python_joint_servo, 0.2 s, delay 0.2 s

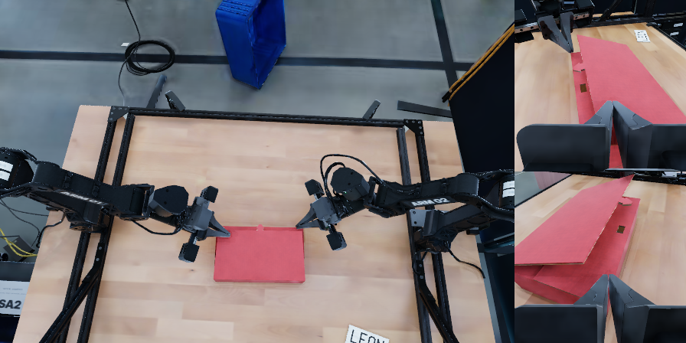R joints -14 85 25 24 -32 -20, 6 -105 78, -32 80 -50, 93 37 -2, 0. L joints 0 77 25 24 11 5, -34 89 115, -19 -87 -46, -98 21 1, 0. Camera -224 7 992, 38 1 -92, 5 -100 1
right.servo_j([-0.239, 1.486, 0.435, 0.425, -0.556, -0.351])
right.gripper.move(0.000)
left.servo_j([-0.002, 1.338, 0.444, 0.426, 0.188, 0.091])
left.gripper.move(0.000)

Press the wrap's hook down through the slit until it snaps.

right.servo_j([-0.312, 1.599, 0.672, 0.270, -0.737, -0.474])
left.servo_j([0.011, 1.351, 0.492, 0.369, 0.219, 0.122])
